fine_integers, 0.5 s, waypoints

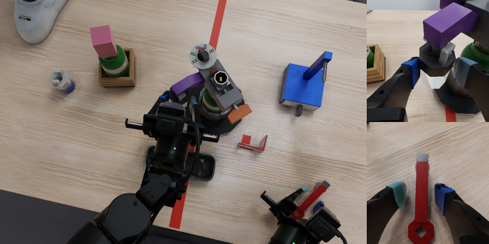R 177 -248 21, 73 -45 -51, -53 -85 -1, 35. L 307 55 131, 93 3 -37, 3 -100 -1, 36. Camera 128 11 821, 19 4 -98, 19 -98 0
17720,-24836,2099,24244,-7027,13782,3533,30654,5527,13121,-25817,-291,-17472,3594

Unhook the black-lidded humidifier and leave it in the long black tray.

17747,-24965,1933,24202,-6920,13706,3604,30655,5536,13125,-25813,-297,-17471,0
